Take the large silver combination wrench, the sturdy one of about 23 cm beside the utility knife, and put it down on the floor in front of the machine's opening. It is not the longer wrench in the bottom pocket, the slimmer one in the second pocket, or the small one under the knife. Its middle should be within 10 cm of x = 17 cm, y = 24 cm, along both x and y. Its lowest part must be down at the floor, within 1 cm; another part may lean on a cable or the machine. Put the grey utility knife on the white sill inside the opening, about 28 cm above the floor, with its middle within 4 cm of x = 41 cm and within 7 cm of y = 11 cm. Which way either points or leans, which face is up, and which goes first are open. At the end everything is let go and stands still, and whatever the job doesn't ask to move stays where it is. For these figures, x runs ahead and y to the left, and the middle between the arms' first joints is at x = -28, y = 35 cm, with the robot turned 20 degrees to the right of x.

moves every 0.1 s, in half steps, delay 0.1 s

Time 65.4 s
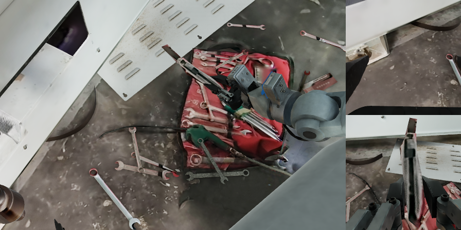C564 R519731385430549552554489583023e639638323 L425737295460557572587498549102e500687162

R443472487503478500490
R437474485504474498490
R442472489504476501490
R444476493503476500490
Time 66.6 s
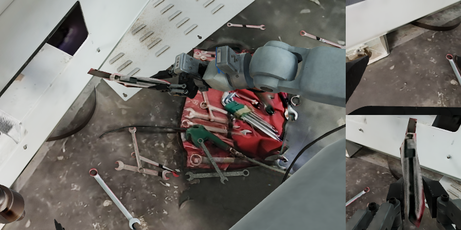C564 R484719376414549514506484598023e627651330 L425737295460557572587498549102e500687162

R444484510504480498490
R437486507504474498490
R441486507502478501490
R442488513503480500490
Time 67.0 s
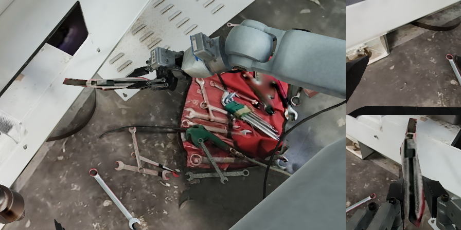C564 R472717375414550499488482598023e615657335 L425737295460557572587498549102e500687162

R441492510504476498490
R439486511503478500490
R468492514502490501490
R475496512502492501490
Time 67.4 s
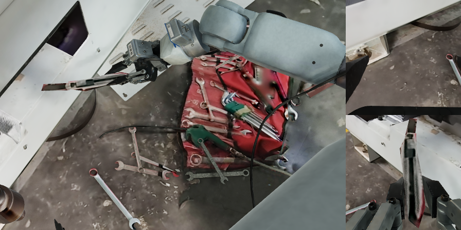C564 R460714376415551487473480594023e601660341 L425737295460557572587498549102e500687162

R474500506501488498490
R468494507503490500490
R476494510503492500490
R482498505500492500490
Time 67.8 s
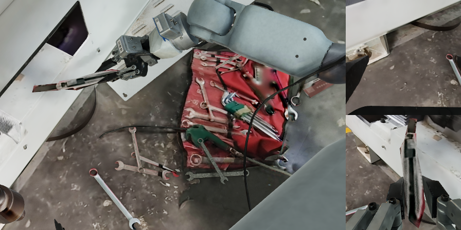C564 R456715376417552481466480592023e594661343 L425737295460557572587498549102e500687162

R482496505500494500490
R485498507500496500490
R485496507502494501490
R485498504503494500490
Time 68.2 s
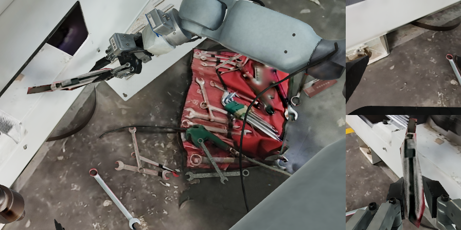C564 R453714377417551478463480591023e590661345 L425737295460557572587498549102e500687162

R489498505
R495496504
R500498503
hold
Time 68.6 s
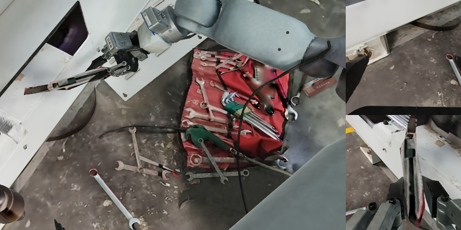C564 R451714377418552477461479590023e586660345 L425737295460557572587498549102e500687162

hold
R474506509
R450514519
R435518520
R440520526
R454518524
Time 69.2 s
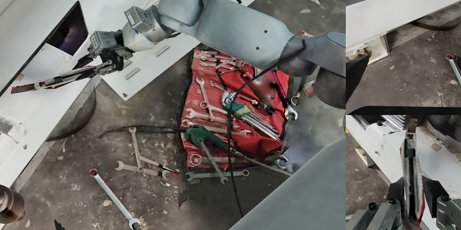C564 R441717380418552476461479589023e576661346 L425737295460557572587498549102e500687162

R463514521
R469516517
R479510509
R485508507
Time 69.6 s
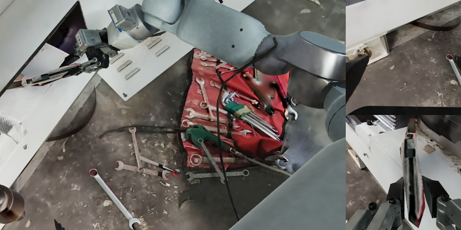C564 R433720382418552476461479590023e564661346 L425737295460557572587498549102e500687162

R484508508
R487504505
R488504504
R490506508
